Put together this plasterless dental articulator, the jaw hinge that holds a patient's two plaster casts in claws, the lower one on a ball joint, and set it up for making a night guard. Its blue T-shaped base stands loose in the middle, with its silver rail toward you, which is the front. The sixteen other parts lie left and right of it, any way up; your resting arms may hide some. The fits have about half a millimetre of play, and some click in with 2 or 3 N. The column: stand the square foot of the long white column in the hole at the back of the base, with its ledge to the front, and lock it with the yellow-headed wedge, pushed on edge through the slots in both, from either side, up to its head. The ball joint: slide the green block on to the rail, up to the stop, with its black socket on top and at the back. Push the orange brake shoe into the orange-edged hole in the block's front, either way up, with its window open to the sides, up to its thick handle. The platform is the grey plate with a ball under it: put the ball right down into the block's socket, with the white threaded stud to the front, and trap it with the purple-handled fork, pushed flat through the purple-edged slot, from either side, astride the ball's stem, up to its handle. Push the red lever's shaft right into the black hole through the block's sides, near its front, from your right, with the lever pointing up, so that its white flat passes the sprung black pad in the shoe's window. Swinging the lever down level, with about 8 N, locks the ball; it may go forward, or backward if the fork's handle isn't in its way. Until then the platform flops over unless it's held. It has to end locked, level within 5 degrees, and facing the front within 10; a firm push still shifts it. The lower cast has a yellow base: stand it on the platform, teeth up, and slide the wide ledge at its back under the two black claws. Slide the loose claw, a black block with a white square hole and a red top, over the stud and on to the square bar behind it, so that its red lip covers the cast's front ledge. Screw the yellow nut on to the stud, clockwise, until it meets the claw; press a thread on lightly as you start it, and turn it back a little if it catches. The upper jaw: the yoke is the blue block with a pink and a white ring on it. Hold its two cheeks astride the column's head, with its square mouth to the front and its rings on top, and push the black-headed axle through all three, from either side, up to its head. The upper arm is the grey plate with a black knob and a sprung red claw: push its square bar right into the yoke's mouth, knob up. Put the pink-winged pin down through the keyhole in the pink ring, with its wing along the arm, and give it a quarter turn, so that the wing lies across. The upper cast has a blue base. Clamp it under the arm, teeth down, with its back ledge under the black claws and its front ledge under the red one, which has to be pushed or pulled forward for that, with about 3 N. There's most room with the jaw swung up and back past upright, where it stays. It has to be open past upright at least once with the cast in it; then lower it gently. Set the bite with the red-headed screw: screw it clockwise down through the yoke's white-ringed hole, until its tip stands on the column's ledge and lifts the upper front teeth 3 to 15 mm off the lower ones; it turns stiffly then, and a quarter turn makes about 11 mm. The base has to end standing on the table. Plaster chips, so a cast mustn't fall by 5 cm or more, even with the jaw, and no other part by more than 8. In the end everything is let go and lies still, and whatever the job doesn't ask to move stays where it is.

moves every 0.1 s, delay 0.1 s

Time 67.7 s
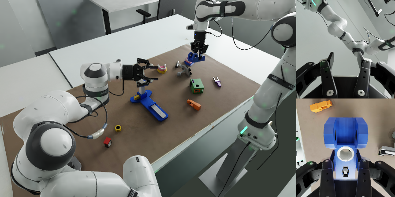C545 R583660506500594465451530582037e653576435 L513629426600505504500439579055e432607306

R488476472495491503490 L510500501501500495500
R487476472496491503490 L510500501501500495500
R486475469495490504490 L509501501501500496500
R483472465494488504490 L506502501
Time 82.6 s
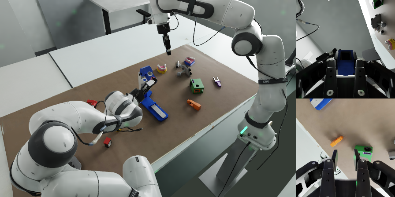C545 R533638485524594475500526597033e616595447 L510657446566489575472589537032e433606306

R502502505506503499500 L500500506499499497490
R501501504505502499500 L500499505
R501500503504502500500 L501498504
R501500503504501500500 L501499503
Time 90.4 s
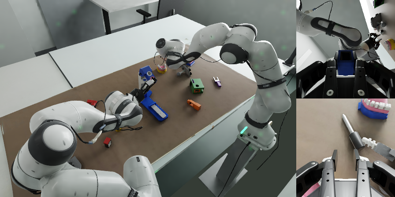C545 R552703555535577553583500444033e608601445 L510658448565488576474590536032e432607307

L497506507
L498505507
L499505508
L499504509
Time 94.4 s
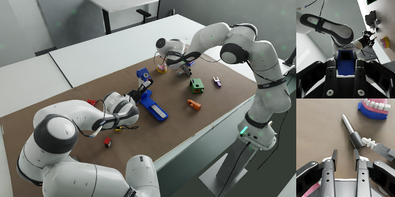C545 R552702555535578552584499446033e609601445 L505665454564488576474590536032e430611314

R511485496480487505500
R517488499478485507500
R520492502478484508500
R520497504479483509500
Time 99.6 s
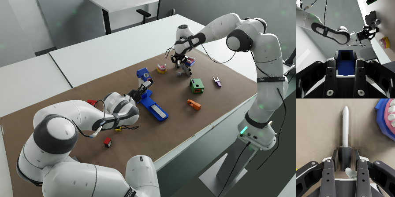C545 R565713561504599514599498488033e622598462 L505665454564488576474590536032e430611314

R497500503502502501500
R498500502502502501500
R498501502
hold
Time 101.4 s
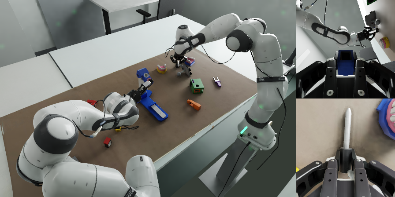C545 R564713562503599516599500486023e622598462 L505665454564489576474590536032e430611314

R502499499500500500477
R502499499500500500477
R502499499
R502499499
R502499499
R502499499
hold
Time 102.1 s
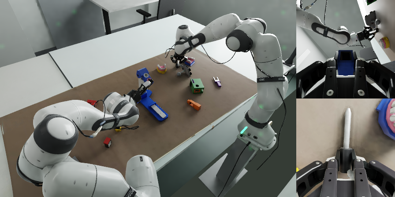C545 R564713562503599516599500486023e622598462 L505665454564489576474590536032e430611314

hold
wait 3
R500498505
R500496508
R501496513
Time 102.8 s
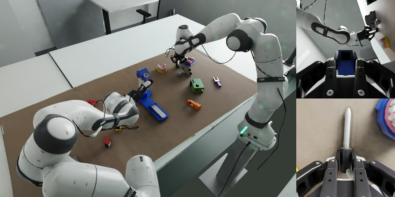C545 R564713561503599516599500486023e622598462 L505665454564489576474590536032e430611314

R501496516
R500496518
R499498519
R498493516
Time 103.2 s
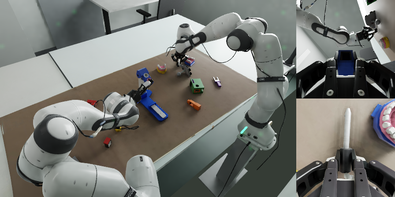C545 R565711564502599517599501484023e623598462 L505665454564489576474590536032e430611314

R496488514
R495484512499497498490
R496481510499497498490
R487478518498495498490
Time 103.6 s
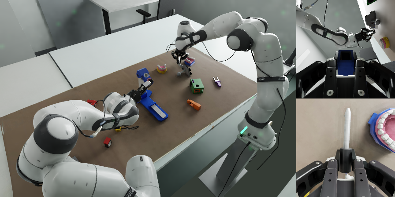C545 R566707567502598517599500483022e623598463 L505665454564489576474590536032e430611314

R478475525498493498490
R472475527497485498490
R467479527496479498490
R466486521495474498490
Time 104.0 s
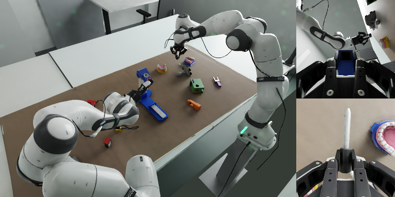C545 R562697571503599517600499490023e623599464 L505665454564489576474590536032e430611314

R467489516494472499490
R467490509494471499490
R468488504494471500490
R468487497494471500490
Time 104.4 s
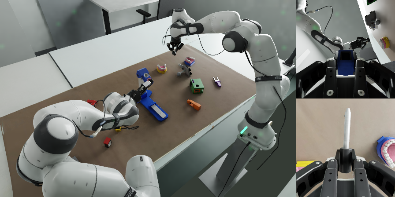C545 R555691575502599514599496516023e621604469 L505665454564489576474590536032e430611314

R469486492494470501490
R470487486494470501490
R472487482494470501490
R473488478494470502490
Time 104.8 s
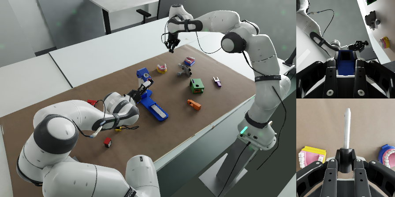C545 R548684572499599510591497542023e621606470 L505665454564489576474590536032e430611314

R474488475494470502490
R476487470494470502490
R478486466494470502490
R479485462494470503490
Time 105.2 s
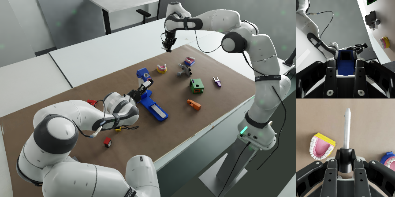C545 R541680566496600507576499565022e620606470 L505665454564489576474590536032e430611314

R480484459494470503490
R481486456494469503490
R483487453494469503490
R483489451495470504490
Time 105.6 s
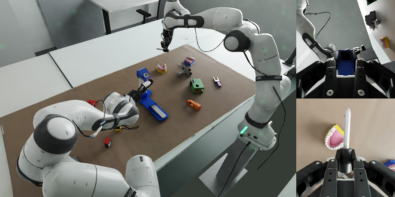C545 R535674556493600503554501584022e621603467 L505665454564489576474590536032e430611314

R484490450495470504490
R484491448495470504490
R484491448495470505490
R484492447495470505490
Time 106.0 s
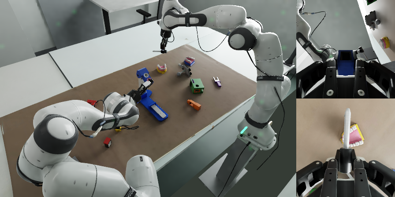C545 R529670543491600499529504596022e623598463 L505665454564489576474590536032e430611314

R484493447495471506490
R489496459495478505490
R489497459495479506490
R487497457495477507490
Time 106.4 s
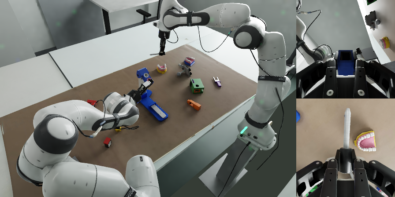C545 R526667532490599496506505600022e624595459 L505665454565489576474590536032e430611314

R489499464495481506490
R488498459495480506490
R488497455495478507490
R489498462496481507490
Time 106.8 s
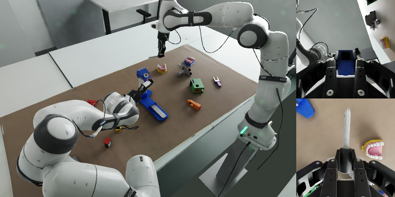C545 R523666522488599492486506599022e626592455 L505665454565489576474590536032e430611314

R490497458496480507490
R491497454496478508490
R492498460495482507490
R493498457496481507490
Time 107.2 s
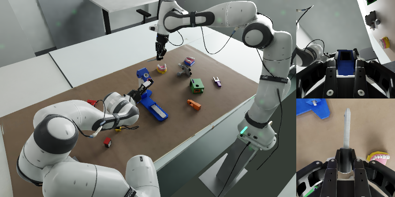C545 R520665511486598489467505594022e628589452 L505665454565489576474590536032e430611314

R494499457496480507490
R494499461496482507490
R495499463496486506490
R496499467496489506490
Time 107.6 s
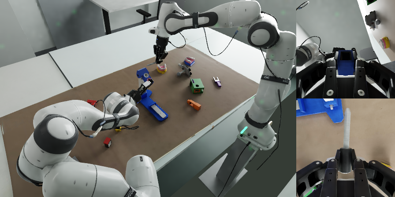C545 R519664501485598487452504587022e631586448 L505665454565489576474590536032e430611314

R496499471496492505490
R496500474496493505490
R496500478496494504490
R496500481495495504490
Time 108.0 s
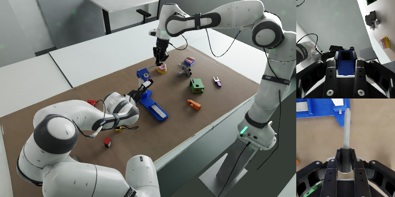C545 R518664494484598486446503584022e633584445 L505665454564489576474590536032e430611314

R496499482495496504490
R495499483495497504490
R495499483496497504490
R495499483496497504490
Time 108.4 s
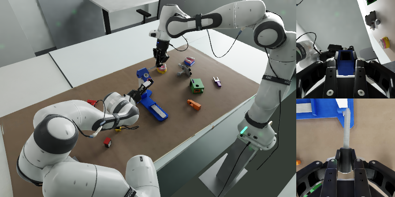C545 R518664491484598486445503583022e633583443 L505665454564489576474590536032e430611314

R495499485495498503490
R495499488495498503490
R495498490495498503490
R495498491495499503490
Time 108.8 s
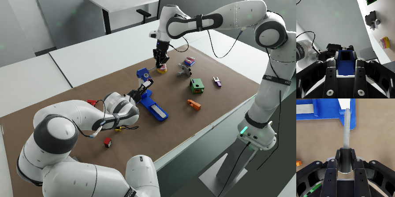C545 R518664489484598486444503583022e634583442 L505665454564489576474590536032e430611314

R495499491495499503490
R495499491495499503490
R496499493496498503490
R498499496498498502490
hold
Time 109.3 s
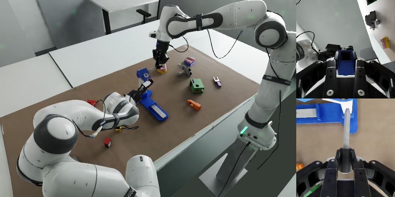C545 R517664487482597482444504583022e634583442 L505665454564489576474590536032e430611314

hold
hold
hold
hold
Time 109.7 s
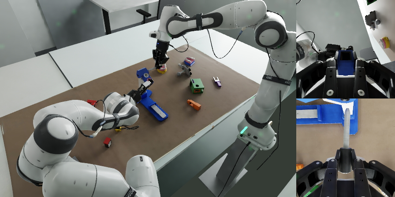C545 R517664487481596482443504582022e634583442 L505665454564489576474590536032e430611314

hold
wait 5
R498501499
R496501498500499499490
R495501497
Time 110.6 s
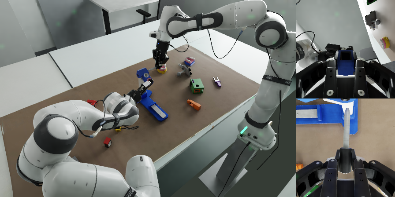C545 R517664487481597482443504582022e634583442 L505665454564489576474590536032e430611314

R495501497
R494501499
R494501500
R494501500
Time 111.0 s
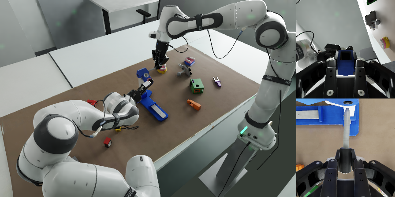C545 R516664485481597482442504581022e634583442 L505665454564489576474590536032e430611314

R493501500
R493501500
R492501501
R492501501
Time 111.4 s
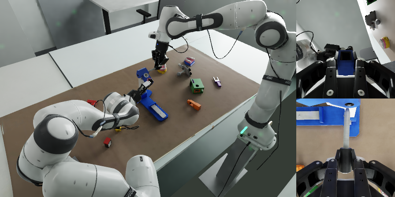C545 R516664485481597482442504581022e634583442 L505665454564489576474590536032e430611314

R491501501
R491501502
R490501502
R490501502
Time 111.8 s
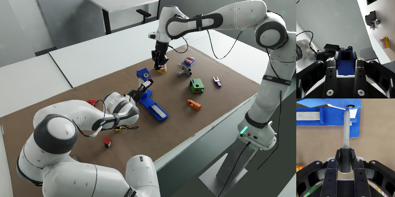C545 R516664484481597481441504581022e634583442 L505665454564489576474590536032e430611314

R489501502
R490502503
R490502503
R491502504
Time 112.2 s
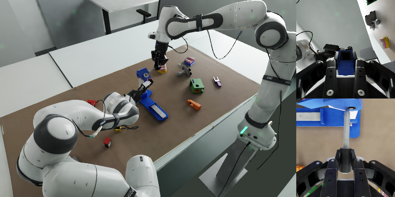C545 R515663483481596481441504580022e633583442 L505665454564489576474590536032e430611314

R491502504
R492502504
R493502503
R496501502 L502499499
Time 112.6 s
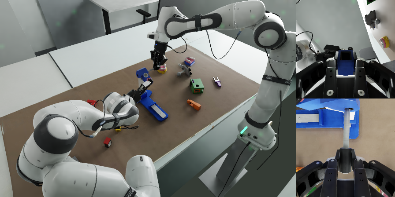C545 R514664484481596481442504581022e633583442 L505665454564489576474590536032e430611314

hold
R502499501
R503499501 L502499499
R503499501 L502499499
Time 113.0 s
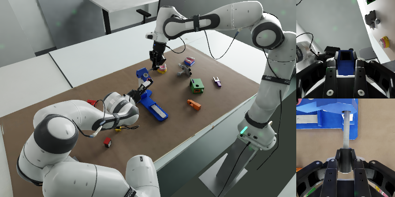C545 R512664484482597481442505581022e631585444 L505665454564489576474590536032e430611314

R503499501 L502499499
R502499500 L502499499
R502499500 L502499499
R502500500 L502499499
R502500500
R502500500
R501500500
R499500500
R498500500
R497500499
R496500499
R495500499
R494500498
R493501498
R492501497
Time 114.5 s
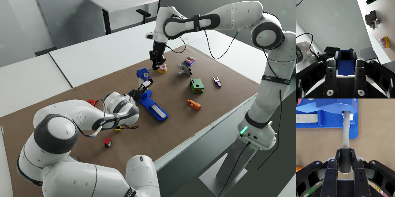C545 R513664484483597482442505581022e631584443 L505665454564489576474590536032e430611314

R492501497
R491501497
R491501497
R490501496
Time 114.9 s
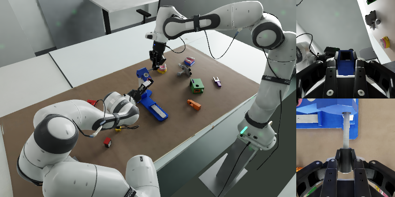C545 R513664484483597482442505581022e631584443 L505665454564489576474590536032e430611314

R489502496
R490502497
R490502498
R491502499 L498501500
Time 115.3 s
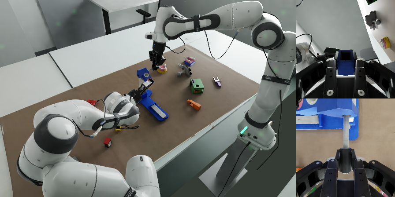C545 R512663483483597482442505582022e631585443 L506665454565489575474590536032e430611314

R491502499 L498501500
R491502499 L498501500
R491502499
R492502499
R494502500
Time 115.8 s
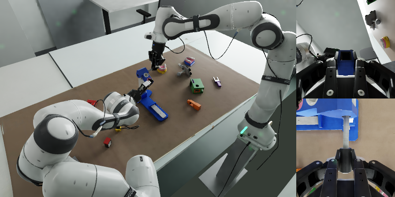C545 R511663483483597482442505581022e630585444 L505665454564489576474590536032e430611314

R497501501
R500500503
R501500503
R501500503
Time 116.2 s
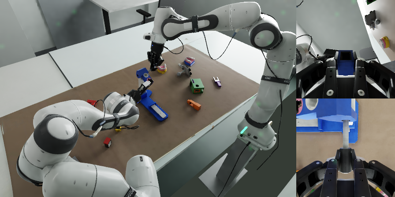C545 R510664482482597481442505581022e629586444 L505665454564489576474590536032e430611314

R501500503
R501500503
R501500503
R501500503
R501500503
R501500503
R499498502502499499490
R498496500502498497490
R496497500502497498490
R494499501501497499490
R494502500499497501490
R494503498498498502490
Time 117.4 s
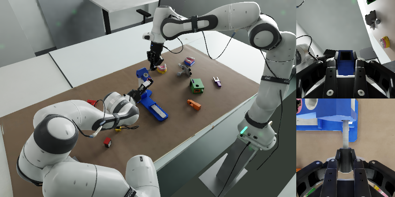C545 R509663482484597483441504581022e628586444 L505665454564488576474590536032e430611314

R494504496498499503490
R495504494497500503490
R495503493498501503490
R495502491498502502490 L502500499
R495500491499502501490 L502500499
R494498490500502500490 L502500499
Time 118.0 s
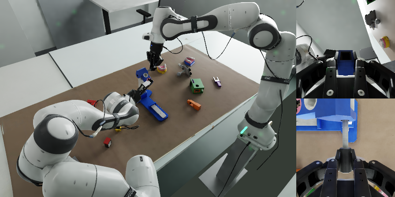C545 R509664482484597483441505581022e628586445 L505665454564489576474590536032e430611314

R493498491500500499490 L502500499
R491497492501498499490 L502500499
R489498493500497500490 L502500499
R488500494499496501490
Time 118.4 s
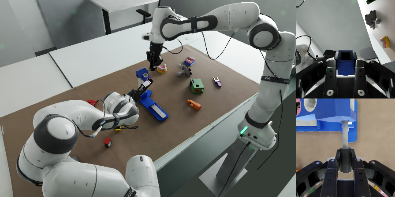C545 R508664482484597484442504581022e628586444 L505665454564488576474590536032e430611314

R491501494498497501490
R493501493498499502490
R493501493
R493501493
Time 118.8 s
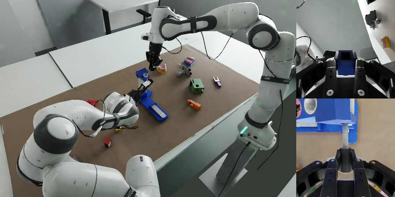C545 R508664481485597483442505581022e627587445 L505665454564488576474590536032e430611314

R493501493
R493501493
R493501493
R493501493
R494501494
R494501494
R494501494
R494501494
R494501494
R494501494
R494501494
R494501494
R494501494
R494501494
R494498496500499499490 L500500499500502500490
R494495497502498496490 L499500498500503500490
R493496498502496497490 L498500498500503500490
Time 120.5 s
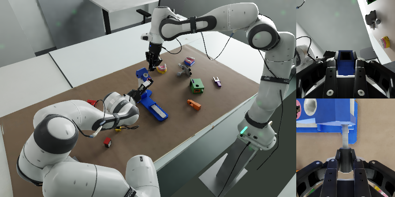C545 R507664481485597483441505581022e627587445 L505665454564488576474590536032e430611314

R492498500501495499490 L497500499
R493501501499497501490 L497500500
R494503501498497503490 L497500500
R495504500498499504490 L497500500
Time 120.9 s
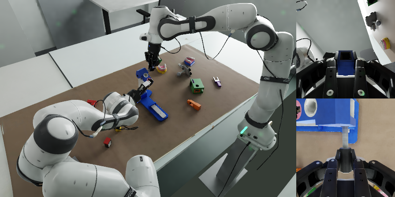C545 R507663481487598484440505580022e626588445 L505665454566488575475590536032e430611314

R496504498497500504490 L497500500
R497503497498502504490 L498500500
R498502496499503503490 L498501500
R499499496501503501490 L498501499
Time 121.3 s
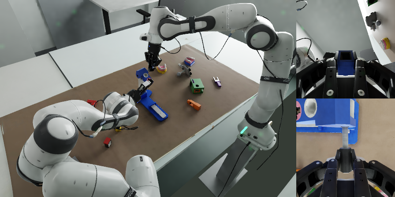C545 R507664481486598483440506580022e626588445 L505665454566488575475590536032e430611314

R499497496501502499490 L498501499
R498496498502500499490 L498501499
R497496500503498498490 L498501499
R497496500502498499490 L498501500
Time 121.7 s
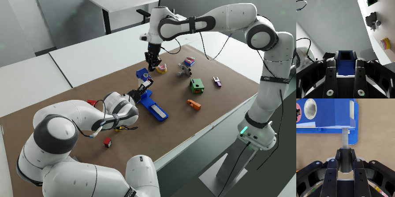C545 R507664480486598483441506581022e626588445 L505665454566488574475590536032e430611314

R496497500 L497500500
R496498499500499500490 L497500500
R495499499 L497500500
R494499498500499501490 L497500500
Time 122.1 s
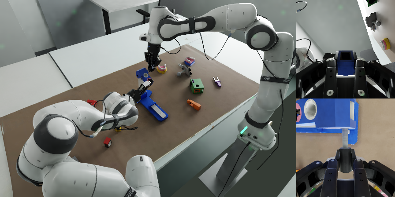C545 R506663480487598484441505580022e625588445 L505665454566489574475590536032e430611314

R494500498499499502490 L497500500
R494500498 L497500500
R494500498 L497500500
R494500498 L497500500
R494500498 L497500500
R494500498 L497500500
R494500498 L497500500
R494500498 L497500500
R494500498 L497500500
R494500498 L497500500
R494500498 L497500500
R494500498 L497500500
R494500498 L497500500
R494500498 L497500500
R493500496 L497500500
R491500495 L497500500
R490500494 L497500500
R489500493 L497500500
R488500492 L497500500
R487500490 L497500500
R485500489 L497500500
R484500488499499501490 L497500500
R483500487 L497500500
R483500487 L497500500
R483500486 L497500500
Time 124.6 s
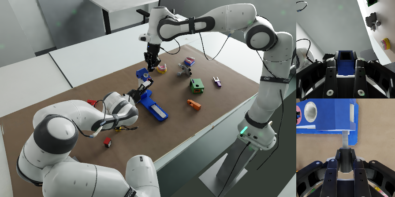C545 R505664479487598484441505580022e625588445 L505665454566489574475590536032e430611314

R483500486 L497500500
R482499486 L497500500
R482500485 L497500500
R482500485 L498500500
